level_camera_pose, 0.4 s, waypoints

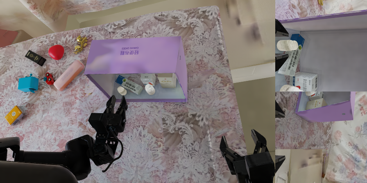R 79 720 90, -16 47 87, 98 0 18, 69. L -313 842 260, 11 31 95, 99 0 -11, 33. Camera 890, -26 91 31, 96 27 0
R520680273484547587598500518069 L422710315511531595599500489033

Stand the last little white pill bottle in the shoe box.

R520680273484547587598500518070 L419706308512532594599500487033
